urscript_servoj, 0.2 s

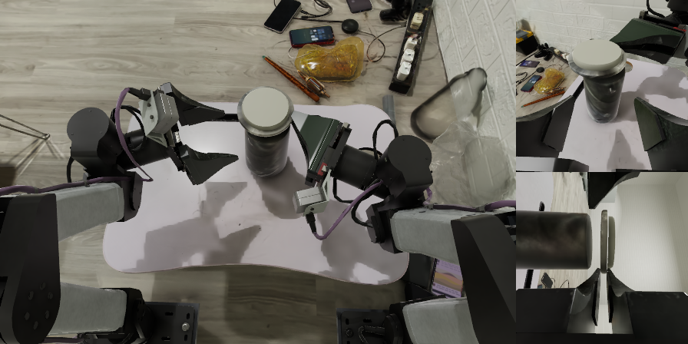R joints 12 89 18 72 -53 -90, 324 -45 434, 42 91 1, -1 -1 100, 8. L joints 2 89 25 67 73 -2, 306 80 420, 33 -94 2, -94 -33 -1, 87. Camera 9 -9 956, 39 5 -92, 3 -100 -4
servoj([0.2128, 1.5481, 0.3107, 1.2494, -0.9265, -1.5706]) # right
rq_move(230) # right
servoj([0.0426, 1.5561, 0.4319, 1.1750, 1.2740, -0.0434]) # left
rq_move(0) # left

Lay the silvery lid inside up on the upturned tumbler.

servoj([0.2210, 1.5592, 0.2862, 1.2464, -0.9180, -1.5747]) # right
rq_move(179) # right
